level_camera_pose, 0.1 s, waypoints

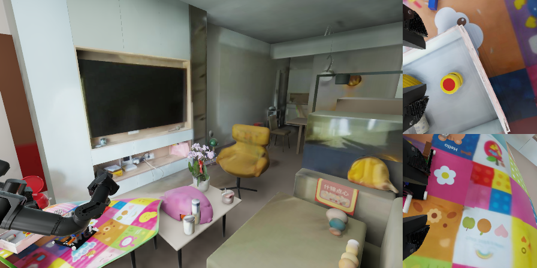R -687 782 1136, -20 86 47, 95 29 -12, 46. L -1188 932 1123, -4 100 1, -65 -2 -76, 53. Camera 1021, 0 24 97, 100 0 0
R328696534480586547595529488046 L203733531496600501435498424053

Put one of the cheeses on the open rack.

R328696534480586547595529488047 L203734529493600502435497424052
